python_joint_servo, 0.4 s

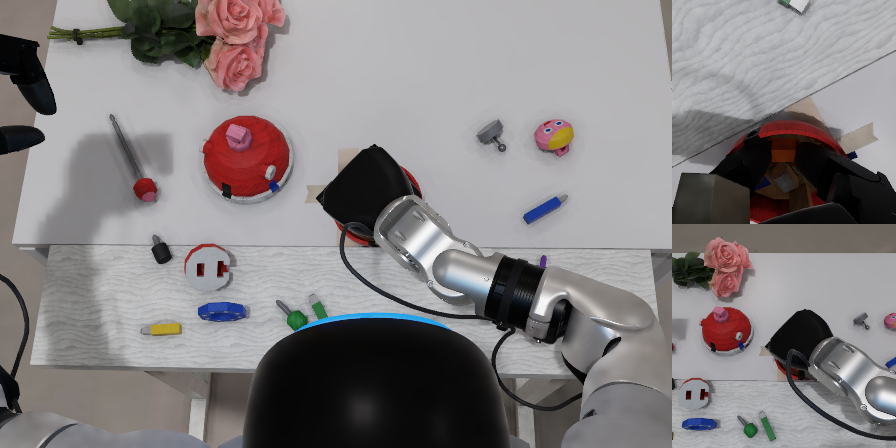R joints -54 -23 72 8 -54 24 15, 302 12 45, 11 -4 -99, 53 85 2, 15, tips -8 66 125, -12 89 122, -48 36 55. L joints -37 70 18 20 -5 -15 -55, 301 274 308, -4 -61 -79, 89 -38 24, 13, tips 16 75 122, 16 94 127, 51 47 52. Camera -1 2 845, 35 5 -93, -1 -100 -6
right.servo_j([-0.946, -0.406, 1.253, 0.136, -0.942, 0.418, 0.257])
right.gripper.move(0.015)
right.move_thumb(-0.008, 0.066, 0.125)
right.move_index(-0.012, 0.089, 0.122)
right.move_middle(-0.048, 0.036, 0.055)
left.servo_j([-0.639, 1.220, 0.309, 0.356, -0.093, -0.254, -0.954])
left.gripper.move(0.013)
left.move_thumb(0.016, 0.075, 0.122)
left.move_index(0.016, 0.094, 0.127)
left.move_middle(0.051, 0.047, 0.052)

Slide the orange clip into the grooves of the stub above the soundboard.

right.servo_j([-1.008, -0.487, 1.252, 0.193, -0.858, 0.147, 0.150])
right.gripper.move(0.000)
right.move_index(-0.012, 0.089, 0.123)
left.gripper.move(0.015)
left.move_thumb(0.016, 0.076, 0.121)
left.move_index(0.016, 0.093, 0.126)
